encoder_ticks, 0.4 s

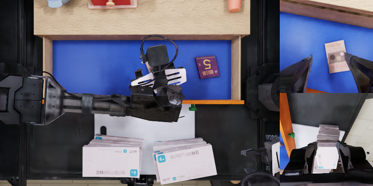R joints 59 -29 35 -17 70 53, -185 -284 197, -5 34 -94, -98 -18 -1, 35. L joints -3 43 -35 32 95 -109, 74 -32 101, 54 17 -82, 25 -97 -3, 60. Camera 1 -3 755, -1 1 -100, 0 -100 -1
2718,1723,2448,1850,2846,2653,35,2010,2537,1646,2414,3134,808,60

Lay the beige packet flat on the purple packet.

2718,1723,2448,1850,2846,2653,34,2008,2630,1521,2440,3203,755,60
